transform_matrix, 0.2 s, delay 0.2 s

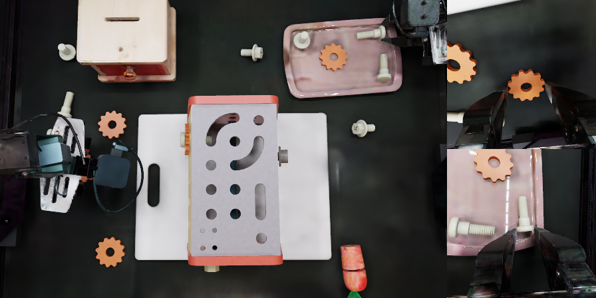R 307 -299 25, 16 52 -84, 96 9 25, 24. L 48 274 13, -1 1 -100, -99 13 1, 49. Camera 1 4 698, 12 1 -99, 0 -100 -1
right matrix: -0.205 0.965 0.164 0.307 0.850 0.092 0.519 -0.299 0.486 0.246 -0.839 0.025; gripper: 0.024
left matrix: -0.125 -0.992 -0.006 0.048 -0.992 0.125 0.006 0.274 -0.005 0.007 -1.000 0.013; gripper: 0.049

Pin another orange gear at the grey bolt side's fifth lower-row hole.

right matrix: -0.204 0.965 0.165 0.307 0.850 0.091 0.519 -0.299 0.486 0.246 -0.839 0.025; gripper: 0.000
left matrix: -0.117 -0.993 -0.006 0.048 -0.993 0.117 0.005 0.274 -0.004 0.006 -1.000 0.013; gripper: 0.006
